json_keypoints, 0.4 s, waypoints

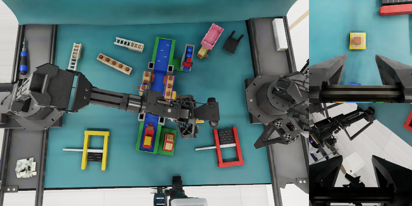R -167 -284 261, -43 68 -60, 6 -64 -77, 48. L -75 -145 51, -1 -47 -88, -100 -1 1, 47. Camera -164 7 800, 21 0 -98, -2 -100 0
{"right": {"points": [-115.1, -365.4, 332.8, -168.6, -262.2, 287.5, -164.7, -305.9, 234.9]}, "left": {"points": [-73.6, -88.9, 157.0, -108.3, -145.7, 51.6, -40.9, -145.2, 50.7]}}

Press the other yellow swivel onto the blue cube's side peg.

{"right": {"points": [-115.3, -365.4, 332.7, -169.1, -262.1, 287.9, -165.3, -305.9, 235.0]}, "left": {"points": [-71.7, -92.1, 161.5, -106.2, -151.5, 57.1, -36.3, -151.1, 57.1]}}
